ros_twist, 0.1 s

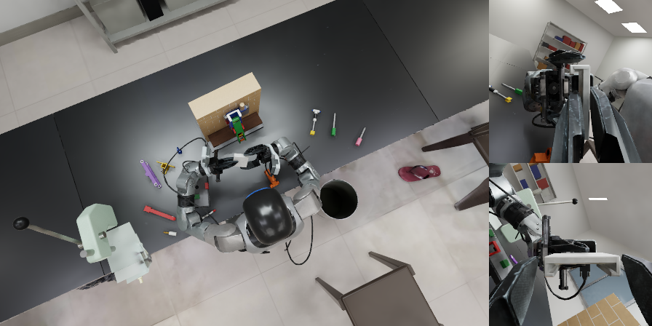R 224 -17 217, -2 94 33, 34 -31 89, 72. L 235 12 224, -25 -92 31, -83 37 42, 6. Camera 17 69 1189, 20 -8 -98, -41 -91 -1

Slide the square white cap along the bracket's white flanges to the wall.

right_twist: {linear: {x: 0.001, y: -0.002, z: 0.005}, angular: {x: 0.00, y: 0.00, z: 0.00}}
right_gripper: {position: 0.045}
left_twist: {linear: {x: 0.001, y: 0.002, z: 0.003}, angular: {x: 0.00, y: 0.00, z: 0.00}}
left_gripper: {position: 0.000}
